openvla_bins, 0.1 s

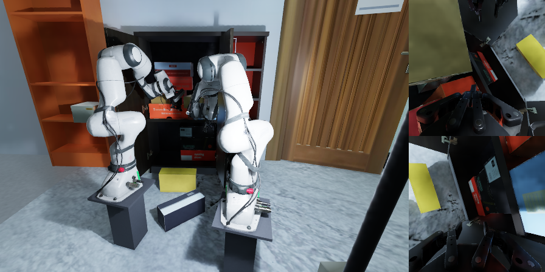R 18 -55 1470, -8 60 80, 32 -74 59, 56. L -194 -213 1543, 37 67 65, -50 73 -47, 1. Camera 921, 1 -94 -33

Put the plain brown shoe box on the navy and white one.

129 122 128 130 128 128 160 129 125 128 130 130 128 0
